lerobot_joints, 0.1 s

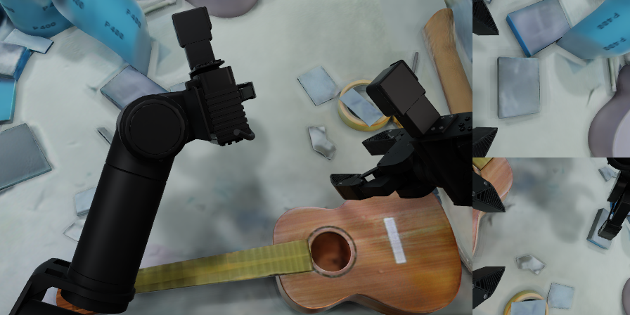R joints -60 -67 62 -126 -102 59 -29, 413 -153 128, 37 34 -86, 67 -74 -1, 71. L joints -33 1 -22 -86 77 55 83, 567 71 64, 53 13 -84, 25 -97 1, 108. Camera 133 39 781, 42 -3 -91, -6 -100 0
{"right_j1.pos": -59.7, "right_j2.pos": -67.0, "right_j3.pos": 62.1, "right_j4.pos": -126.3, "right_j5.pos": -102.2, "right_j6.pos": 59.3, "right_j7.pos": -28.7, "right_grip.pos": 65, "left_j1.pos": -33.1, "left_j2.pos": 0.6, "left_j3.pos": -22.4, "left_j4.pos": -86.4, "left_j5.pos": 77.1, "left_j6.pos": 55.0, "left_j7.pos": 83.3, "left_grip.pos": 100}

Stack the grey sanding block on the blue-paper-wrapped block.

{"right_j1.pos": -61.0, "right_j2.pos": -67.7, "right_j3.pos": 61.6, "right_j4.pos": -127.3, "right_j5.pos": -101.7, "right_j6.pos": 61.3, "right_j7.pos": -26.3, "right_grip.pos": 67, "left_j1.pos": -35.7, "left_j2.pos": 0.6, "left_j3.pos": -23.9, "left_j4.pos": -82.9, "left_j5.pos": 78.5, "left_j6.pos": 53.4, "left_j7.pos": 83.5, "left_grip.pos": 100}
